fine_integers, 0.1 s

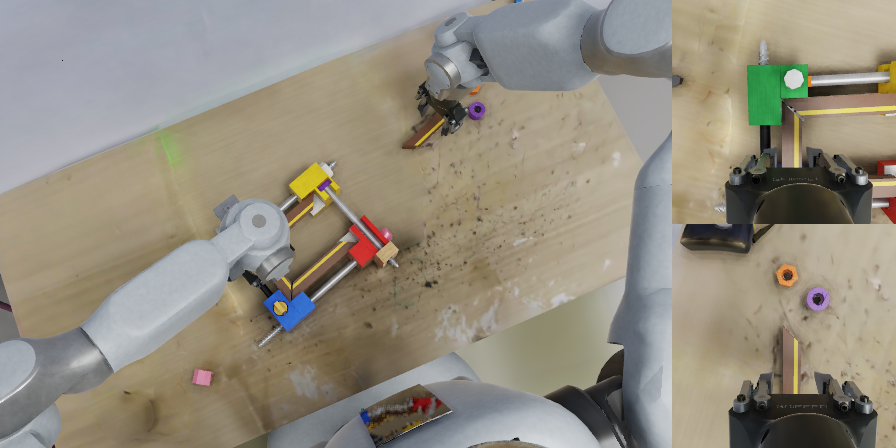R 486 -314 52, 0 1 -100, -95 -32 0, 49. L 355 67 41, 0 0 -100, 26 -97 0, 36. Camera 145 41 1239, 20 -9 -98, -42 -91 0
48572,-31396,5157,-25492,18280,107,4914,35544,6684,4133,-31123,-4080,18,3630

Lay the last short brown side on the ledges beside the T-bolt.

48682,-31377,2967,-25519,18261,78,5018,35375,6573,5251,-31099,-4046,51,3728
